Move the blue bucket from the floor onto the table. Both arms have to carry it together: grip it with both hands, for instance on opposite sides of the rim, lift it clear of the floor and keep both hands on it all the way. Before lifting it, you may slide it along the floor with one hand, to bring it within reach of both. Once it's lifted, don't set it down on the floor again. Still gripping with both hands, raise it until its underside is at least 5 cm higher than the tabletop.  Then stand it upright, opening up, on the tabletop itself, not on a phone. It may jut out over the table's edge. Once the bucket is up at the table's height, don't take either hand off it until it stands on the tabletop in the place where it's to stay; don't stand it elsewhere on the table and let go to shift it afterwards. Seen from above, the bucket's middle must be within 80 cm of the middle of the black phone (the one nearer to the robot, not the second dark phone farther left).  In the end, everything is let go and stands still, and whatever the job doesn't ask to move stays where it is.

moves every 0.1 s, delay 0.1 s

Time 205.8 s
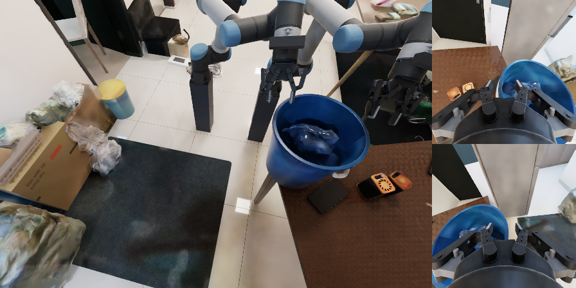C559 R549616361494566425405518524055 L622615342470569434405482524055

done
